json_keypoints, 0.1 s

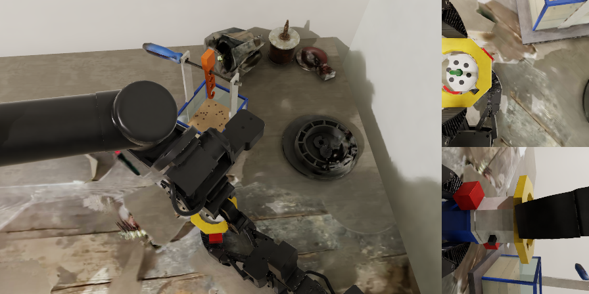R 385 110 33, 53 83 -18, 85 -53 0, 53. L 386 108 125, 11 -7 -99, -52 -86 0, 90. Camera 150 59 777, 50 8 -86, 15 -99 0
{"right": {"points": [321.9, 9.8, 54.2, 354.1, 129.1, 32.5, 415.8, 90.1, 32.8]}, "left": {"points": [372.5, 116.6, 243.8, 357.6, 61.0, 125.1, 414.2, 154.9, 124.6]}}

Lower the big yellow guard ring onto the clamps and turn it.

{"right": {"points": [321.9, 9.7, 54.2, 371.4, 118.1, 32.6, 398.4, 101.1, 32.7]}, "left": {"points": [372.0, 116.5, 238.7, 368.9, 79.0, 119.9, 403.8, 137.2, 119.9]}}
